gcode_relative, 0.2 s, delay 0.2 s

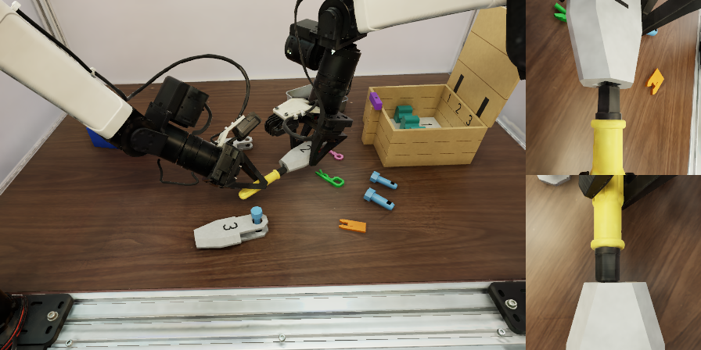R 279 -62 73, -21 30 -93, 84 54 -1, 49. L 218 28 53, -8 -85 -51, -69 -33 65, 18. Camera -215 10 454, 75 1 -66, -1 -100 -3

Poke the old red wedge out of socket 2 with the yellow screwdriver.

T1 G91 G1 X-0.9 Y1.0 Z0.0 A0.0 B0.0 C0.0 S6.6
T2 G91 G1 X-9.2 Y14.9 Z-1.6 A-0.1 B-0.1 C0.1 S0.0
